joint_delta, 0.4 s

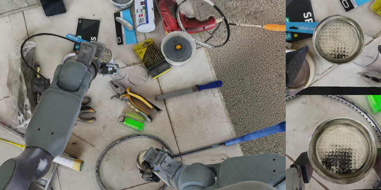R joints -45 57 -58 95 55 -21 37, 263 14 37, 40 33 -86, 64 -77 0, 69. L joints 23 -72 32 -50 -41 34 7, 618 69 62, 43 -31 -85, -57 -82 1, 101. Camera 109 69 1439, 25 -7 -97, -26 -97 0

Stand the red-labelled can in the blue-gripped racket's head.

R500500500499500501500459 L476455531600498455520500
